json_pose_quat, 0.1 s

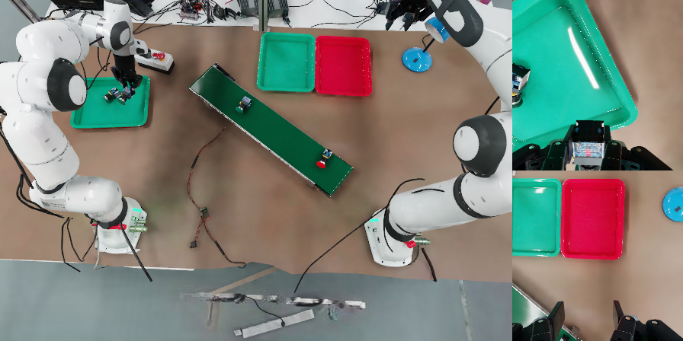R 551 -432 465, 6 8 -99, 1 -100 -8, 56. L 506 549 136, -38 17 -91, -40 -92 -1, 32. Camera -217 -25 1213, 34 2 -94, 4 -100 -1
{"right": {"position": [0.551, -0.432, 0.465], "rotation": [0.041, -0.999, -0.006, -0.032], "gripper": 0.056}, "left": {"position": [0.506, 0.549, 0.136], "rotation": [0.046, -0.957, 0.197, 0.210], "gripper": 0.032}}

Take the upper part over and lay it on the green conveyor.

{"right": {"position": [0.540, -0.403, 0.451], "rotation": [0.040, -0.997, -0.050, -0.039]}, "left": {"position": [0.498, 0.517, 0.153], "rotation": [0.033, -0.967, 0.138, 0.213], "gripper": 0.000}}
